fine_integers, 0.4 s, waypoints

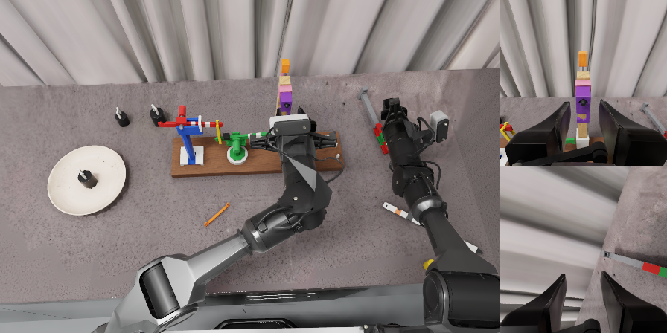R 492 -339 158, 96 -11 -27, -29 -31 -91, 38. L 408 -80 266, 97 1 -26, 1 -100 0, 33. Camera 2 9 852, 45 -1 -89, -3 -100 0
49245,-33921,15847,-16463,12933,-13503,3847,40791,-7987,26556,-24864,-94,-19037,3252

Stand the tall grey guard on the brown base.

49543,-35513,16098,-15222,14529,-12446,3813,40783,-7974,26531,-24838,-203,-19065,3319
